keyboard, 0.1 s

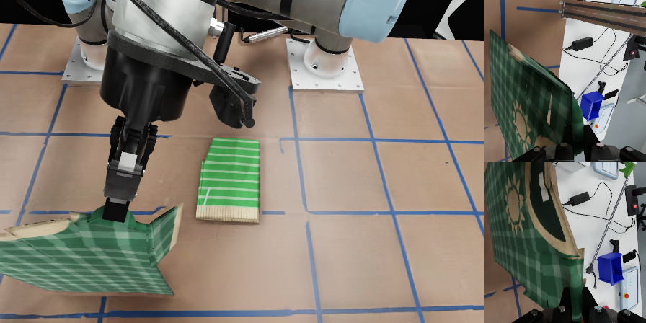R -351 329 120, 2 83 -56, -11 -56 -82, 12. L -111 328 128, -29 76 -58, 16 -56 -81, 11. Camera 810, 6 86 50, 100 -7 0

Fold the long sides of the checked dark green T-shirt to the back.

R> x12 L> x11
